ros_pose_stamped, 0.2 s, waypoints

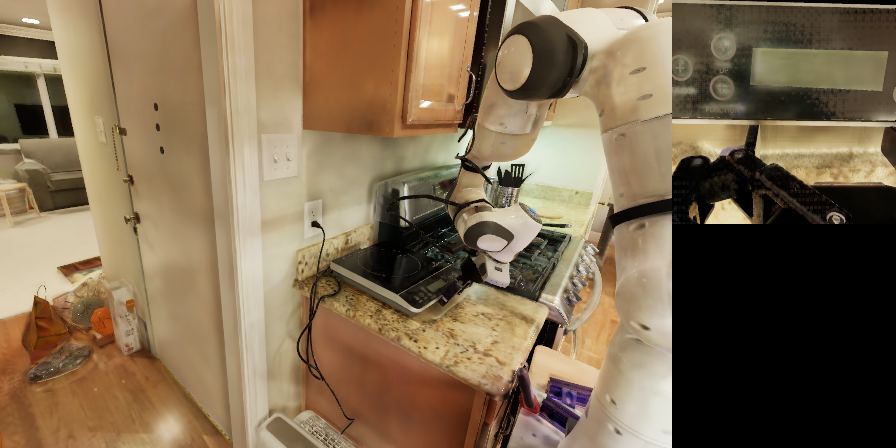R 363 -349 23, 45 -7 -89, -17 -99 0, 87. Camera 134 526 533, 56 -76 -33, -80 -60 3
pose: {position: {x: 0.3629, y: -0.3487, z: 0.0227}, orientation: {x: 0.969, y: -0.083, z: 0.233, w: 0.017}}
gripper: {position: 0.0874}

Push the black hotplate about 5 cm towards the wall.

pose: {position: {x: 0.3976, y: -0.3569, z: 0.0322}, orientation: {x: 0.965, y: -0.079, z: 0.250, w: 0.020}}
gripper: {position: 0.0880}
